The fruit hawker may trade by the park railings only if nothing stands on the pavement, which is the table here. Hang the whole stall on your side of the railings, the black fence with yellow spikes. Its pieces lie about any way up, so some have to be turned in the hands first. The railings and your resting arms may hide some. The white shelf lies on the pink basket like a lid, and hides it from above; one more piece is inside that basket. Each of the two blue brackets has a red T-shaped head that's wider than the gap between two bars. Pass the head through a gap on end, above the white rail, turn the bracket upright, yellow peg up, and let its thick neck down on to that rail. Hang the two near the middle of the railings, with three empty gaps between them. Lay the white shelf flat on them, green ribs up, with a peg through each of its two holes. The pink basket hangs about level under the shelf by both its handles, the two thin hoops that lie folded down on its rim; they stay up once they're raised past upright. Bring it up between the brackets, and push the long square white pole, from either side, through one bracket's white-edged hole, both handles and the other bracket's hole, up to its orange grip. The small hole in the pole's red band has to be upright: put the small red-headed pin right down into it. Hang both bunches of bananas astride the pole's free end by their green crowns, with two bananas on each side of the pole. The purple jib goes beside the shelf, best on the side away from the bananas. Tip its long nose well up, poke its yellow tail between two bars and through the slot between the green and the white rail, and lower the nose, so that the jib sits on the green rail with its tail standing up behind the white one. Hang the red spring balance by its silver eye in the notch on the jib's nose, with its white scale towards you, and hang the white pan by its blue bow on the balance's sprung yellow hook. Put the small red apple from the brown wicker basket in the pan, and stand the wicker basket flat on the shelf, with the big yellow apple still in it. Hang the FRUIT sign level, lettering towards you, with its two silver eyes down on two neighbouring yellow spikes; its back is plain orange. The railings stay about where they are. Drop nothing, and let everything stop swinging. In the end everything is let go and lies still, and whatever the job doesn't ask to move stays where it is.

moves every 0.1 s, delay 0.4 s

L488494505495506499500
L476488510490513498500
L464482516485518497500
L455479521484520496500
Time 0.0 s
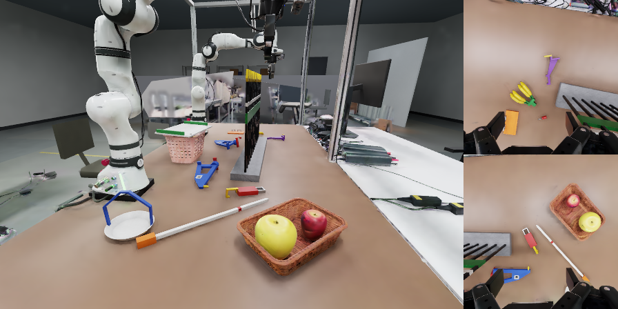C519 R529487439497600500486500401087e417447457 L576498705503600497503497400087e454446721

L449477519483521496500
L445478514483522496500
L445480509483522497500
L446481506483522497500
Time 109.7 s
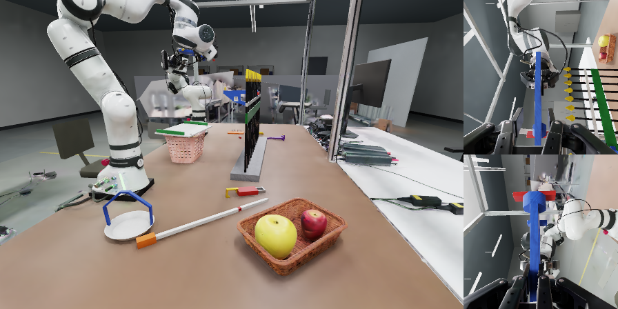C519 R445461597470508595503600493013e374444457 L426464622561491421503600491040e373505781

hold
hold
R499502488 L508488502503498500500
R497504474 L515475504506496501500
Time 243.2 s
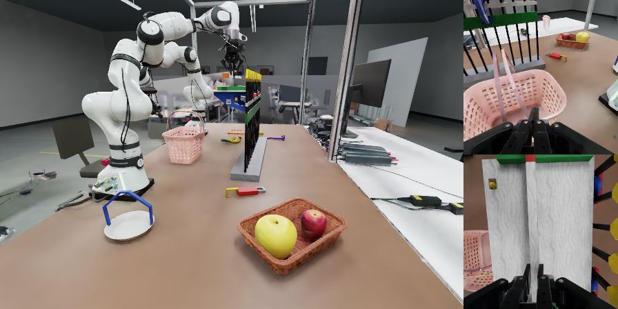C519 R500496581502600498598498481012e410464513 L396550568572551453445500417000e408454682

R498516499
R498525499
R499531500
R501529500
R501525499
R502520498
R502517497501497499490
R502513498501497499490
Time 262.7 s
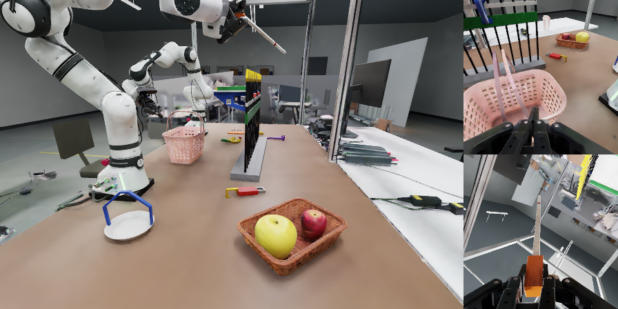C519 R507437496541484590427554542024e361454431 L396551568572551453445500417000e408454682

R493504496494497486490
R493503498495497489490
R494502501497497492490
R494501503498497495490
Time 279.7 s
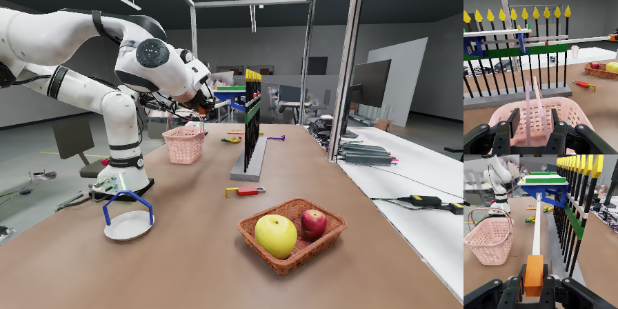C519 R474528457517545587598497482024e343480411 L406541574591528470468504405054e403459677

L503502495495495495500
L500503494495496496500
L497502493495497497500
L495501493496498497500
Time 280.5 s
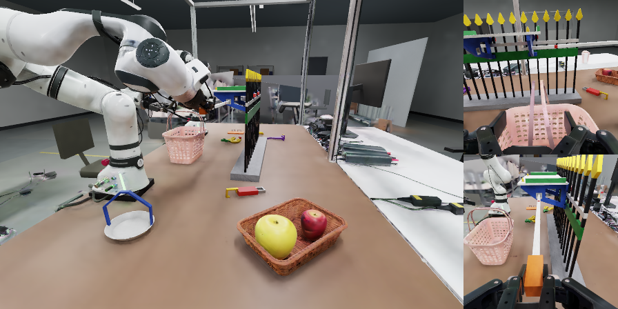C519 R474528457518545587598497482024e343480411 L412542574594524476475503403083e402462673

L496502495498500498500
L499501496
L501499497
L502498499
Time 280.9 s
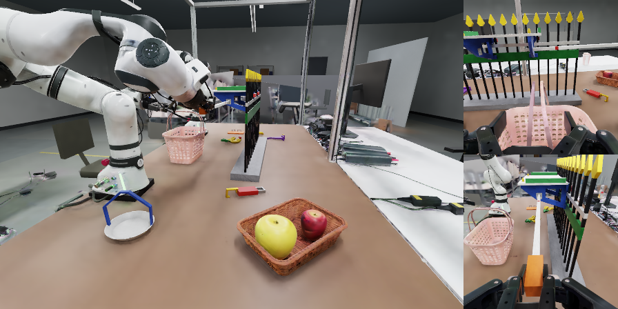C519 R474528457517545587598497482024e343480411 L410542573595522477476501403083e401463672

L501497500
L501498501
L501498501
L501499501
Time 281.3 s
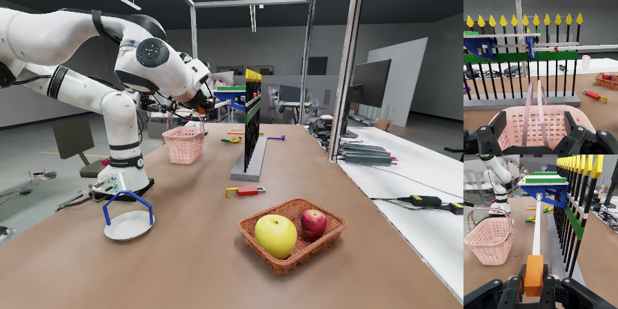C519 R474528457517545587598497482024e343480411 L410543572595521477477500403083e400465671

L501499501
L501499502
L501499502
L501499502
L512501499500499500500
L522503497500497500500
L529504495
L530506494
L527508494
L524510494
L522510495501502502471
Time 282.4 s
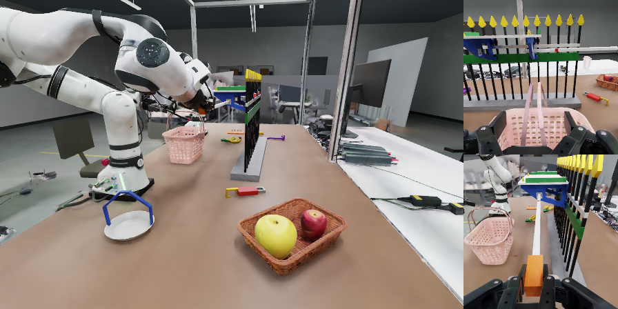C519 R474528456517546587598497482024e344480411 L414542572596520479479500402083e401465670

L522510495500502502471
L516507497500502502474
L510505498500502502484
L504504499500502502494
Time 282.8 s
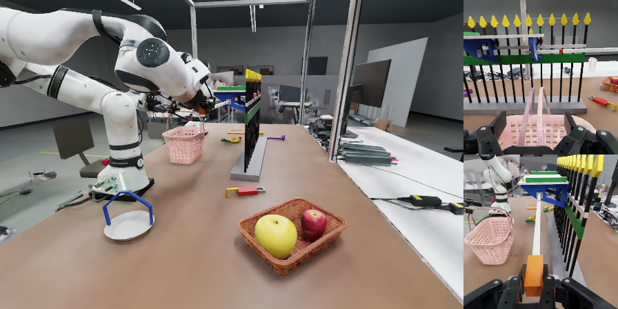C519 R474528456517546587598497482024e344480411 L422543570596519481481501402081e403465669

L501503499
L500503499499502501460
L500504499500502501460
L501503500500502501460
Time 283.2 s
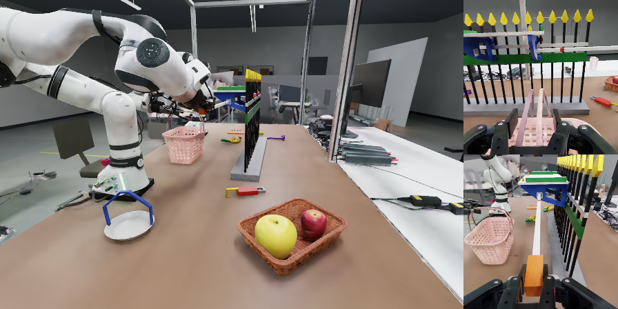C519 R474528456517546587598497482024e344480411 L426544569596520482481501402054e405465669

L501502500499501501460
L501501500499500501468
L501500500499500500478
L500500501500500500483
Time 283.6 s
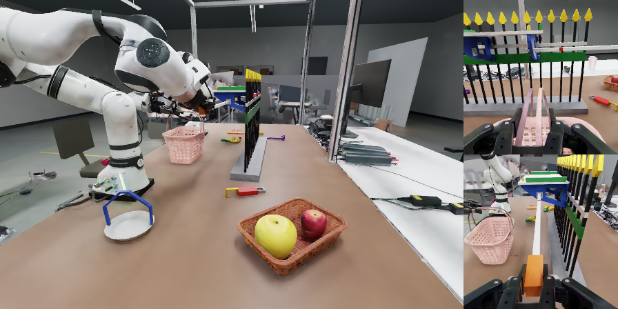C519 R474528456517546587598497482024e344480411 L425545569596520480480501402037e405464669

L500500501500500500484
L500500501500500500484
hold
hold
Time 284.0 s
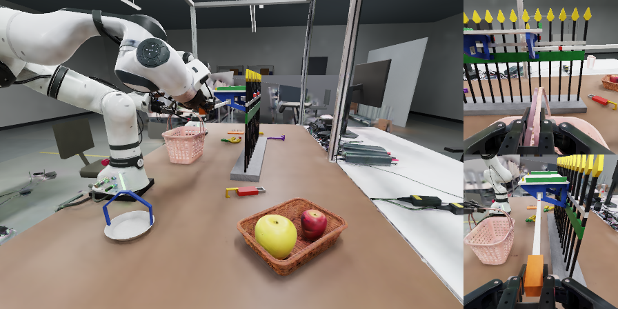C519 R474528456517546587598497482024e344480411 L426545569596521479479500402016e405464670

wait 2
L499495501
L498489501
L495479501
L492468501
L489457502
L487449504
L489459505
L492471505503498499490
L495485505503497499490
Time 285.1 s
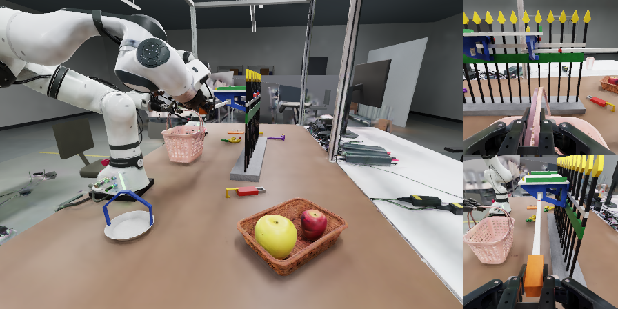C519 R474528456517546587598497482024e344480411 L425542569595521479478499402016e406462671

L498493505503497498490
L498496505503497498490
L498496505503497499490
L497497503503497499490
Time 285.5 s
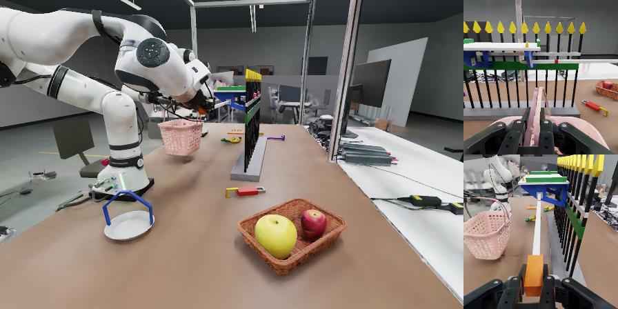C519 R474528456517546587598497482024e344480411 L423531568595521476476497403016e406459676

L496497501502498500490
L497497498
L497499497
L499501497
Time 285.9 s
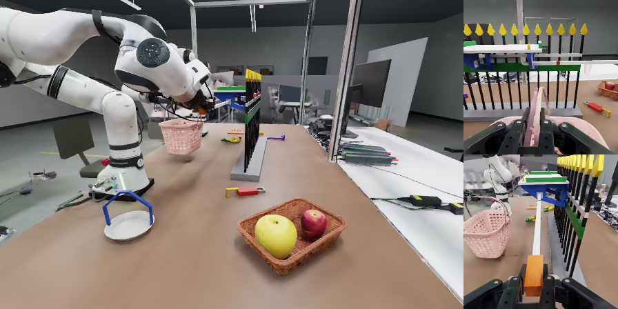C519 R474528456517546587598497482024e344480411 L423531570595521478478499403016e406459676

L500502498
L500502498
hold
hold
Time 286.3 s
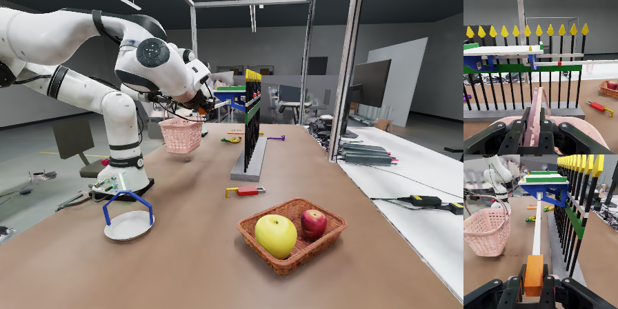C519 R474528456517546587598497482024e344480411 L422530570596521479479500402016e406459676

hold
hold
hold
L514499508
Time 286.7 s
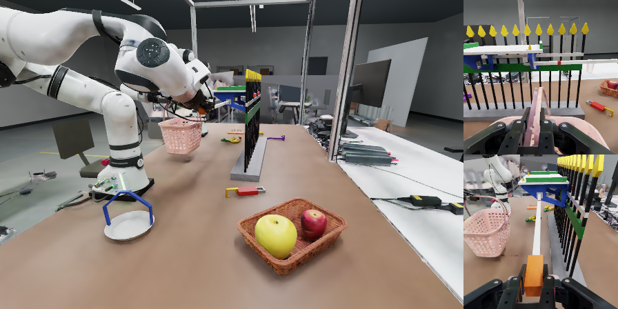C519 R474528457517546587598497482024e344480411 L422530570596521480479500402016e406459675

L527498516
L535498521
L543497527
L546496530
L544497529498503501490
L544497530498503501490
L545497530497504501490
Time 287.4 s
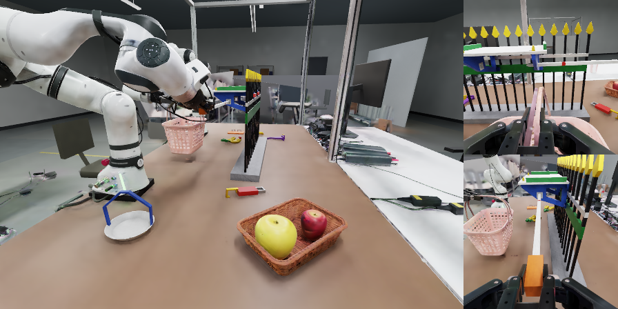C519 R474528457517546587598497482024e344480411 L427530572596520482482502402016e408458676

L542497528497504501490
L543497528497505501490
L542496527497505501490
L540496526497505501490
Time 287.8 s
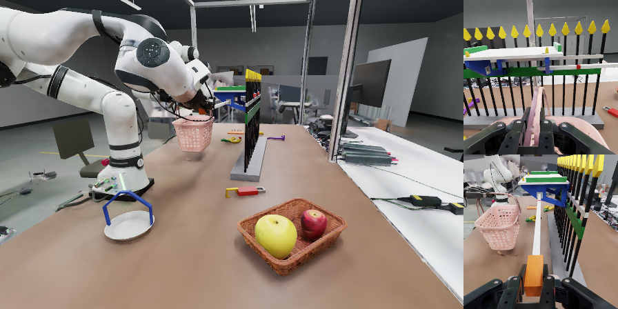C519 R474528457517546587598497482024e344480411 L441530580597520485484503401016e413453683

L529497521497505501490
L525498518497506501490
L521498515497506501490
L519499514497505500490
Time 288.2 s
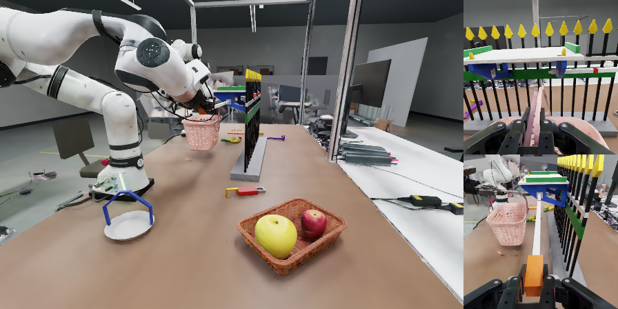C519 R474528457517546587598497482024e344480411 L451529586597521486485503401016e416449689

L518499513497505501490
L516499511497505501490
L514499509497505501490
L513499508497505501490
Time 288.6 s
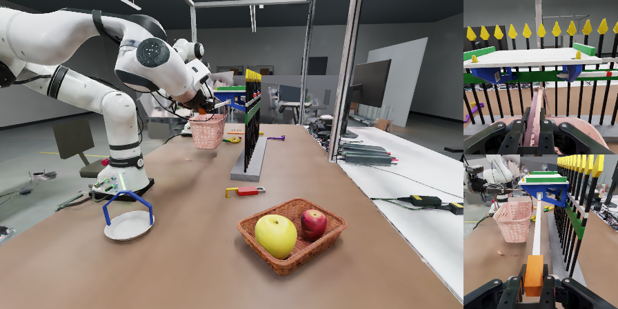C519 R474528457517546587598497482024e344480411 L458528590597521486485503401016e419447694

L512499508497505501490
L512500508497505501490
L511500507497505501490
L508500506497504501490
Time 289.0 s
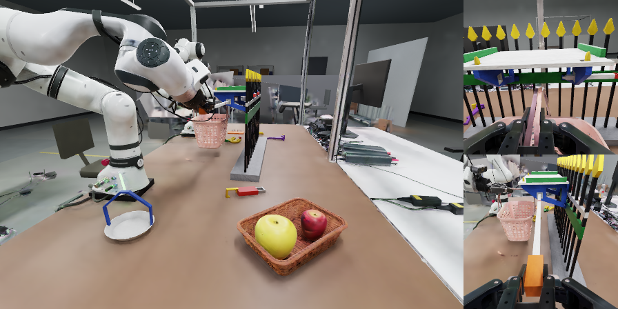C519 R474528457517546587598497482024e344480411 L463528593597521486485503401016e420445697

L505500504497504501490
L504500503497504501490
L503500502498505501490
L503500502498505501490
